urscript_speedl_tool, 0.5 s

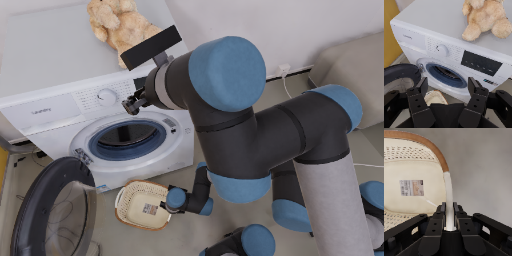R -103 1204 253, -13 99 3, 96 14 -24, 10. L -98 371 320, -49 70 52, 73 0 68, 63. Camera 1371, 0 85 53, 100 0 0

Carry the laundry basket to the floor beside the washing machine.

speedl(in_tool([0.031, 0.033, -0.004, 0.00, -0.02, -0.16]), a=5) # right
rq_move(255) # right
speedl(in_tool([0.000, 0.000, 0.000, 0.00, 0.00, 0.00]), a=5) # left
rq_move(67) # left
